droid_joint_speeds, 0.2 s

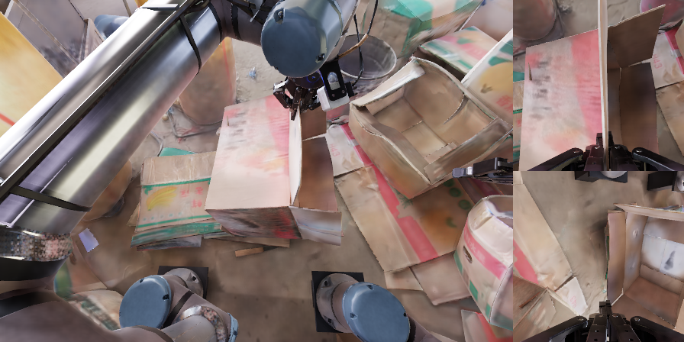R joints -131 -80 -111 -86 127 -35, 308 -482 474, 32 52 -79, 3 83 56, 0. L joints -115 -95 -82 -93 93 158, 429 -81 536, 1 5 -100, -4 -100 -5, 5. Camera 82 0 945, 42 3 -91, 3 -100 -1

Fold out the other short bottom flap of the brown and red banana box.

[0.00, 0.00, 0.00, 0.00, 0.00, 0.00, 1.00, -0.11, -0.11, 0.09, -0.04, 0.08, -0.11, 1.00]
